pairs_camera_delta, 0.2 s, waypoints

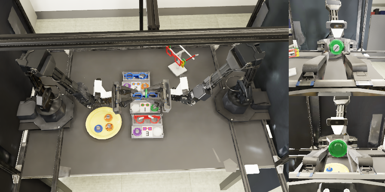R 11 -10 1109, -97 -11 -23, -3 -85 52, 40. L -39 -8 1112, 97 -18 -17, 7 85 -52, 29. Camera 1175, 0 -52 -86

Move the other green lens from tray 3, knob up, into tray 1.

R: position x=+0 y=+0 z=+0 rotation rx=+0.2 ry=-0.2 rz=+0.2 grip=-40 | L: position x=+18 y=-1 z=-6 rotation rx=+0.0 ry=+0.0 rz=-0.1 grip=-1
